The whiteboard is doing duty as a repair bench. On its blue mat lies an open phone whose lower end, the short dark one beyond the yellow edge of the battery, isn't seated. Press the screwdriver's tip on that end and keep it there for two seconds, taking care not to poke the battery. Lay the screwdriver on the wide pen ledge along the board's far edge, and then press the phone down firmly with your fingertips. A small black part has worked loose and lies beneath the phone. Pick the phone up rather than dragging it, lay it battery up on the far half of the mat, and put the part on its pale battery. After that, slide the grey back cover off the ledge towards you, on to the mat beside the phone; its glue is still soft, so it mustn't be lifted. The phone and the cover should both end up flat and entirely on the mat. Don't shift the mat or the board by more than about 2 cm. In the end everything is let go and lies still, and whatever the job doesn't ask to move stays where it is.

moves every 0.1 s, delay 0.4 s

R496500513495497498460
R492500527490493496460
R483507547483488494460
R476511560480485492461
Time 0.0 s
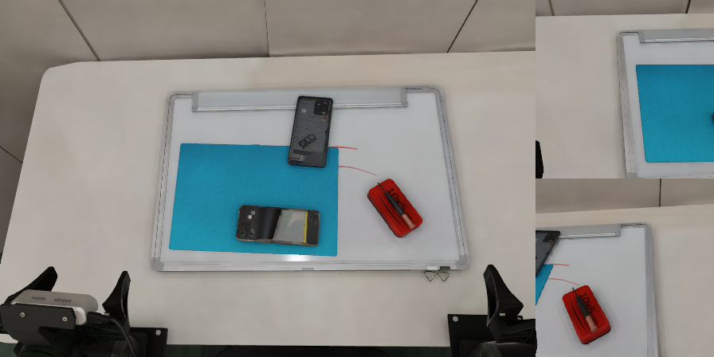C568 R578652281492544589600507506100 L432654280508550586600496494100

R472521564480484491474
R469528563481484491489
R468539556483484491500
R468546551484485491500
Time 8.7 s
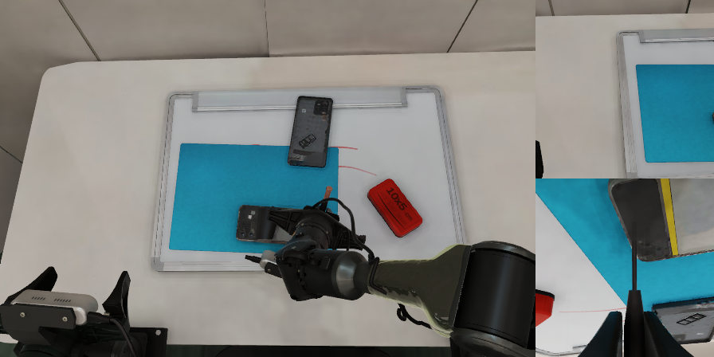C568 R516701315519578559405499531011 L432654280508550586600496494100

R495493504
R496494503
R498495503
R499497502
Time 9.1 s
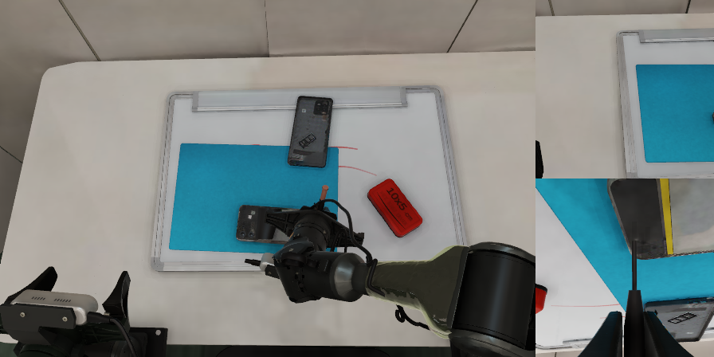C568 R515700315519578560404501528011 L432654280508550586600496494100

R499498501
R499498501
hold
hold
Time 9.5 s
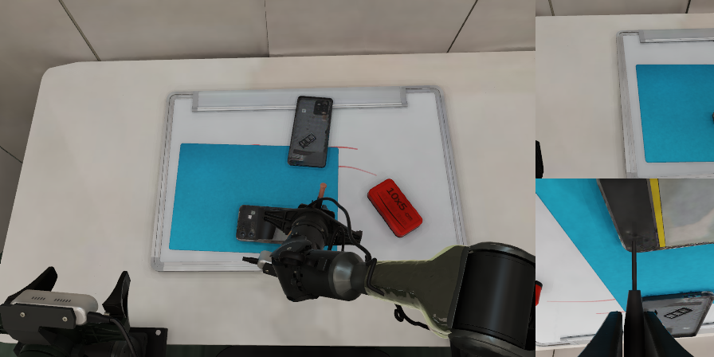C568 R514699316518577561404500528011 L432654280508550586600496494100

hold
R501505500
R501511500501500501490
R502514500
R502518498
R503520496
R504521495
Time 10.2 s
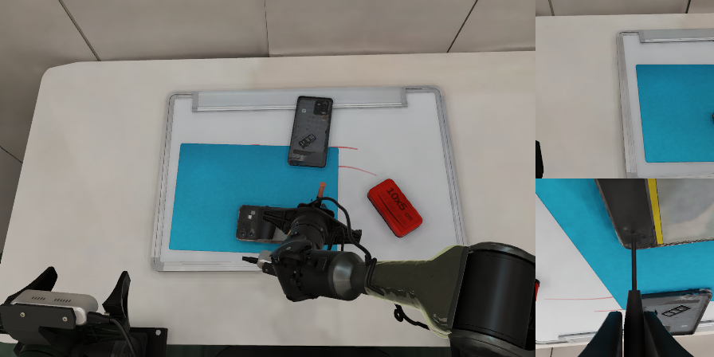C568 R514699316518577562404500528011 L432655280508550586600496494100

R506522494
R507524493
R505519494
R504516494
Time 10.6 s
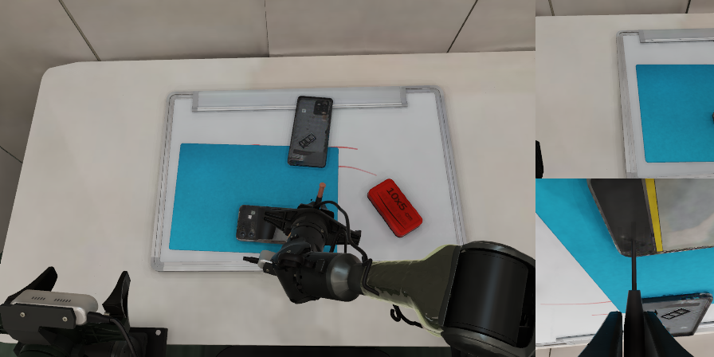C568 R514702317517576563404499528011 L432655280508550586600496494100

R505516493497500499490
R505516493497500499490
R504516492496500499490
R505515493496500498490
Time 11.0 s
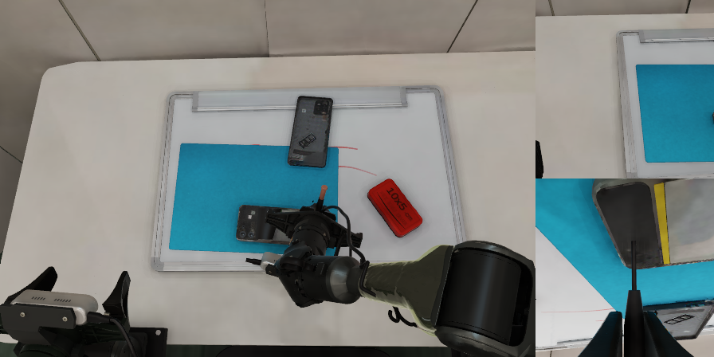C568 R515704317517574565404498528011 L432655280508550586600496494100

R505515493496500498491
R505515493496500498491
R505515493496500498491
R505515493496500498490
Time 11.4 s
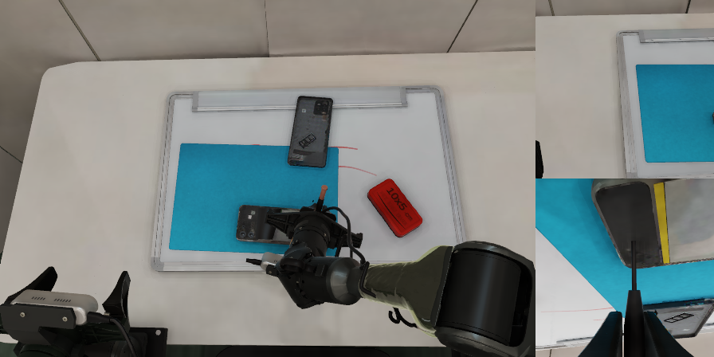C568 R515704317517574565404497528011 L432655280508550586600496494100

R505515493496501498491
R505515493496501498491
R505515493496500498490
R505515493496500499491
R505515493496501499491
R505515493496501498491
R505515493496500498490
R505515493496500498490
R505515493496500498490
R505515493496500498491
R505515493496501498491
R505515493496501498490
R505515493496500498490
R505515493496500498490
R505515493496501499491
R505515493496501499490
R505515493496500498491
R505515493496500498491
R502506495496500498491
R499496498496501498491
R499482499496501499491
R500469500496502501491
R509472518495510508491
R516481535492517515491
R521493547489522520491
R519499550487523523491
